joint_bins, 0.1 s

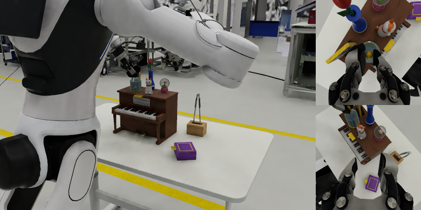R joints -71 -21 74 -131 -18 -11 51, 370 -149 344, 43 63 -64, 83 -56 0, 44. L joints 38 -51 -37 -113 32 3 -69, 422 53 278, 34 -47 -82, -81 -59 0, 14. Camera -658 -730 565, 81 50 -31, 52 -85 0

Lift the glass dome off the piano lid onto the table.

128 128 128 128 128 128 128 90 127 128 127 127 127 128 127 2
